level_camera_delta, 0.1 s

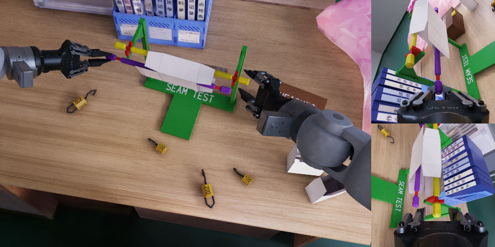R 134 848 462, -37 58 73, 22 -71 67, 44. L -197 914 566, 84 44 33, -19 80 -57, 15. Camera 1163, 0 92 39, 100 0 0

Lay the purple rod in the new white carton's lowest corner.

R500500500500500500501 L511503496500501500485
